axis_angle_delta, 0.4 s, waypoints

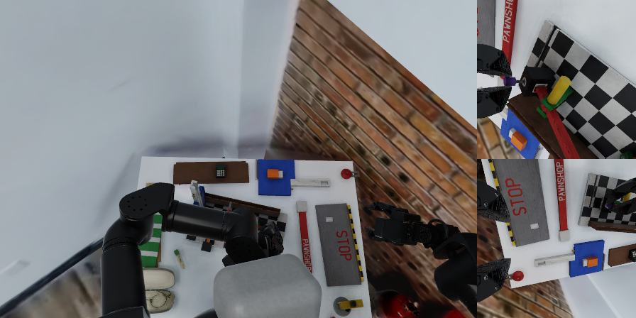R 351 -354 228, 40 30 -87, 91 -14 38, 52. L 341 -93 100, 46 -26 -85, 83 48 30, 12. Camera 75 47 1248, 41 -1 -91, 1 -100 2

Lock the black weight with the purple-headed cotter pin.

right position: 0.1 0.0 0.0; gripper: 5.2
left position: 0.1 0.4 -1.0; rotation: -0.43 -0.89 -0.16 0.1; gripper: 0.0
